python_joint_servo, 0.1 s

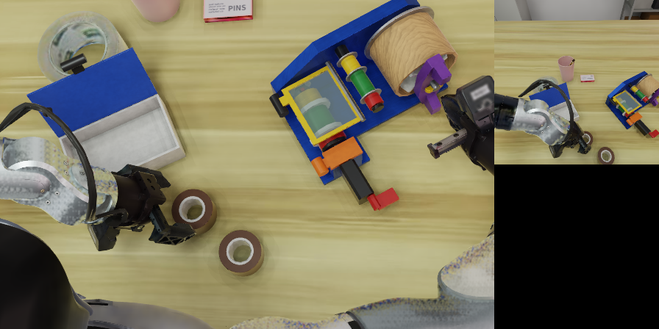R joints -38 -67 80 49 88 -23 46, 330 -305 81, 74 43 -52, -50 86 0, 0. L joints -78 47 -101 -21 78 -30 -24, 204 15 54, 14 -39 -91, -84 -53 10, 69. Camera 1 -204 877, 30 15 -94, 6 -99 -14
right.servo_j([-0.664, -1.177, 1.401, 0.859, 1.543, -0.400, 0.809])
right.gripper.move(0.000)
left.servo_j([-1.364, 0.818, -1.768, -0.371, 1.360, -0.530, -0.427])
left.gripper.move(0.069)

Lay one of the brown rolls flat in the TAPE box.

left.servo_j([-1.330, 0.765, -1.778, -0.307, 1.391, -0.511, -0.419])
left.gripper.move(0.070)
